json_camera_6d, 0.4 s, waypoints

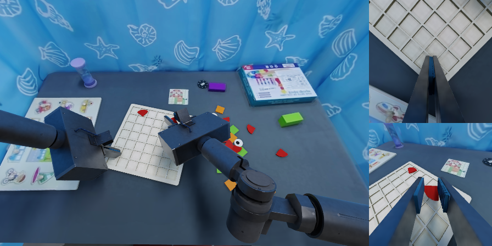R -36 -13 490, -47 -35 81, 86 -37 35, 22. L -193 84 466, 28 32 91, 49 76 -42, 0. Camera 468, 1 -50 -87
{"right": {"position": [-0.036, -0.013, 0.490], "rotation": [-0.181, -0.861, -0.474, 0.862, -0.372, 0.346], "gripper": 0.022}, "left": {"position": [-0.193, 0.084, 0.466], "rotation": [0.824, -0.564, -0.055, 0.494, 0.763, -0.418], "gripper": 0.000}}

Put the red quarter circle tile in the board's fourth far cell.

{"right": {"position": [-0.077, -0.037, 0.507], "rotation": [-0.321, -0.808, -0.494, 0.796, -0.513, 0.322], "gripper": 0.000}, "left": {"position": [-0.193, 0.084, 0.466], "rotation": [0.824, -0.564, -0.055, 0.494, 0.762, -0.418], "gripper": 0.000}}
